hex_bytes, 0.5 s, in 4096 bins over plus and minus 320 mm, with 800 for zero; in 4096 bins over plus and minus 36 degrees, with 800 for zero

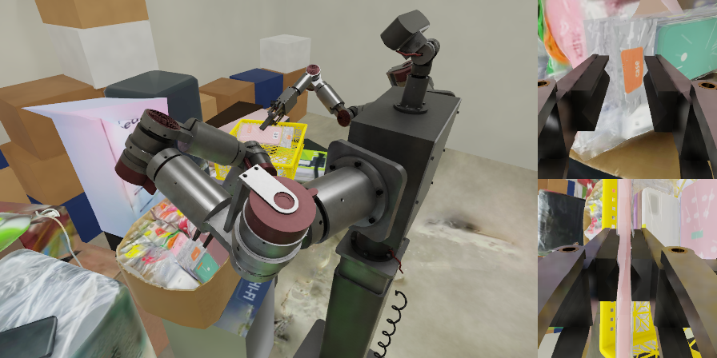R -20 533 1141, -61 48 -64, 13 85 51, 6. L -208 693 680, -46 89 0, 84 44 -31, 25. Camera 704, 0 56 83, 100 0 0

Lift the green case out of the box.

81086684F800800800FFF7C980B8877987FF820CE5
